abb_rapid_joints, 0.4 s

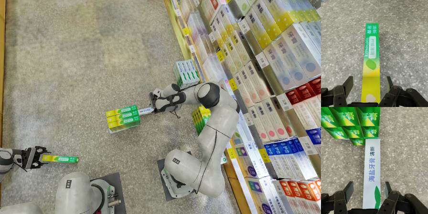R joints 136 -69 -153 -116 -29 168 -93, 481 -222 83, -1 40 -92, 100 2 0, 65. L joints 81 73 -25 -94 28 127 151, 291 575 73, -18 -51 -84, -94 33 0, 68. Camera 101 -24 1317, 28 -21 -94, -26 -96 13
T_ROB_R: MoveAbsJ [135.6,-69.4,-153.3,-115.7,-29.3,167.9,-93.1], vmax, fine, tool0;
T_ROB_R: g_MoveTo 64.6;
T_ROB_L: MoveAbsJ [81.2,73.2,-25.5,-93.9,27.7,127.2,150.5], vmax, fine, tool0;
T_ROB_L: g_MoveTo 68.1;

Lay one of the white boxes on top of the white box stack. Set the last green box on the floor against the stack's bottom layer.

T_ROB_R: MoveAbsJ [137.9,-78.7,-154.8,-107.3,-31.9,169.2,-91.7], vmax, fine, tool0;
T_ROB_R: g_MoveTo 55.7;
T_ROB_L: MoveAbsJ [81.6,80.5,-25.6,-88.9,32.0,129.1,149.7], vmax, fine, tool0;
T_ROB_L: g_MoveTo 55.7;
